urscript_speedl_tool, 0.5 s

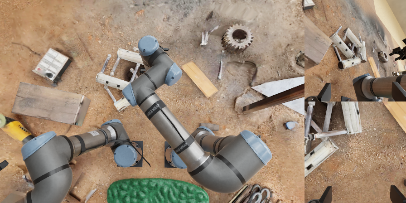R 18 903 317, 12 99 -7, 99 -13 -8, 87. L -600 779 -82, 57 47 68, 61 -79 3, 88. Camera 1257, -1 98 21, 100 1 0

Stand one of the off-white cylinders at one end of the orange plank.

speedl(in_tool([0.139, 0.054, 0.153, 0.22, -0.22, 0.05]), a=5) # right
rq_move(2) # right
speedl(in_tool([0.000, 0.000, 0.000, 0.00, 0.00, 0.00]), a=5) # left
rq_move(0) # left
